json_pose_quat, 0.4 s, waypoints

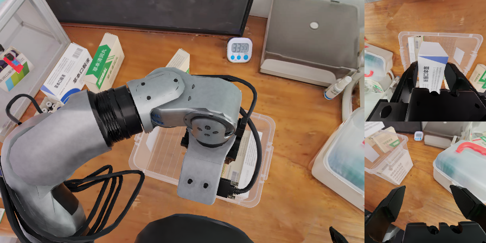R 172 -269 190, 72 36 -59, 39 -92 -8, 82. L 223 11 265, -6 -8 -99, 5 100 -8, 45. Camera 111 31 722, 32 8 -94, 23 -97 0
{"right": {"position": [0.172, -0.269, 0.190], "rotation": [0.126, -0.878, -0.163, -0.433], "gripper": 0.082}, "left": {"position": [0.223, 0.011, 0.265], "rotation": [0.031, -0.026, -0.998, 0.040], "gripper": 0.045}}

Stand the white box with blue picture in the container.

{"left": {"position": [0.225, 0.003, 0.153], "rotation": [0.028, -0.032, -0.997, 0.069], "gripper": 0.000}}
